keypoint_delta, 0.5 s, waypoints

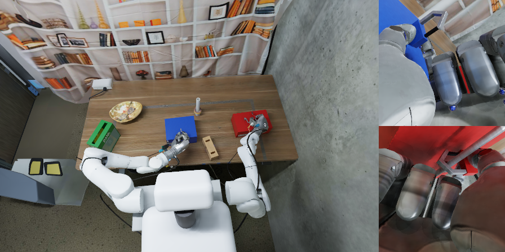R 420 1236 730, -15 74 66, -97 1 -23, 5, tips -49 -154 230, -49 -164 230, -27 -142 136, -6 -143 132, 16 -145 129. L -67 1213 606, -12 10 99, 98 -16 14, 3, tips -42 163 220, -43 176 223, -21 153 128, 0 156 123, 20 157 118. Camera 1345, -1 88 47, 100 1 0

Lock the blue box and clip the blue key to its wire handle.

R501502499495500499504500501t500500500i500500500m500500500 L513443498478513497487510495t500500500i500500500
